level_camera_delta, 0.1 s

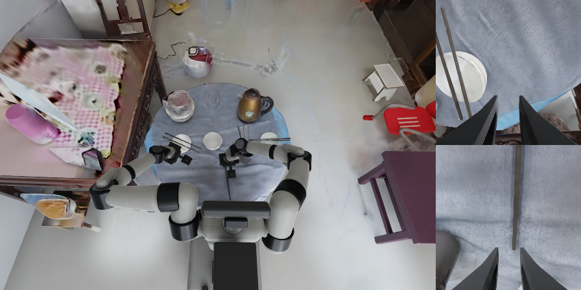R 61 1194 526, -1 100 8, -99 0 -13, 21. L -222 1114 530, 6 98 20, -43 21 -88, 20. Camera 1279, 0 88 48, 100 0 0

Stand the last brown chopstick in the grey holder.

R498507496497500500501 L500500500500500500499
